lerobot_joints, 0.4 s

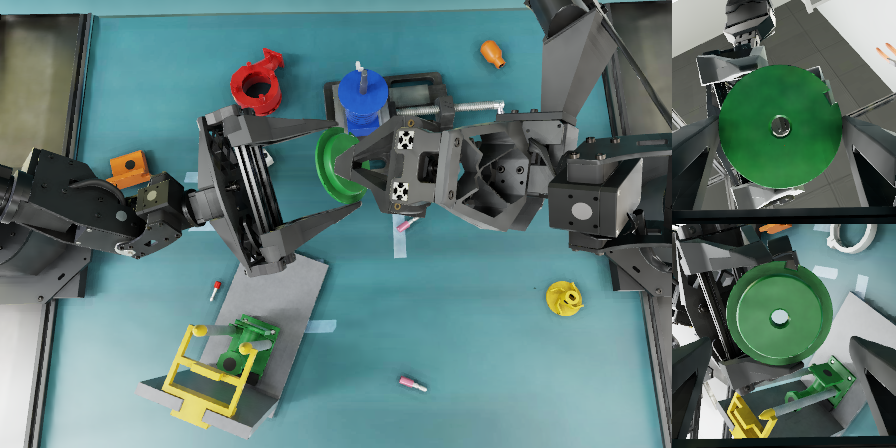R joints 15 -12 13 -37 52 116, -15 -29 323, 29 73 -62, 16 -67 -72, 77. L joints -9 -2 47 -23 -63 -144, -3 7 296, 19 -95 25, 91 27 33, 67. Camera -142 2 673, 23 2 -97, -1 -100 -2
{"right_j1.pos": 14.5, "right_j2.pos": -12.1, "right_j3.pos": 12.6, "right_j4.pos": -36.5, "right_j5.pos": 51.8, "right_j6.pos": 116.5, "right_grip.pos": 99, "left_j1.pos": -9.1, "left_j2.pos": -2.1, "left_j3.pos": 46.9, "left_j4.pos": -23.1, "left_j5.pos": -62.8, "left_j6.pos": -143.8, "left_grip.pos": 87}

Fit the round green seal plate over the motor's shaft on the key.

{"right_j1.pos": 12.8, "right_j2.pos": -9.7, "right_j3.pos": 12.2, "right_j4.pos": -36.3, "right_j5.pos": 49.4, "right_j6.pos": 115.6, "right_grip.pos": 100, "left_j1.pos": -9.1, "left_j2.pos": -2.1, "left_j3.pos": 46.9, "left_j4.pos": -23.1, "left_j5.pos": -62.8, "left_j6.pos": -143.8, "left_grip.pos": 72}
